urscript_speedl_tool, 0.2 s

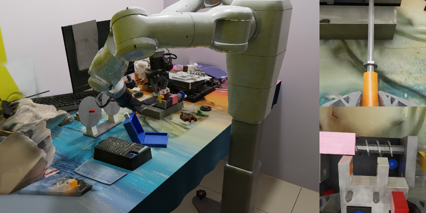R -4 412 1259, 10 99 -8, -60 0 -80, 52. L -98 454 1101, 40 75 52, 80 0 -60, 12. Camera 522, 0 36 93, 100 1 0

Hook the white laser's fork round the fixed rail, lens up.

speedl(in_tool([-0.003, -0.001, 0.003, 0.00, 0.00, 0.00]), a=5) # right
rq_move(218) # right
speedl(in_tool([0.000, 0.000, 0.000, 0.00, 0.00, 0.00]), a=5) # left
rq_move(255) # left
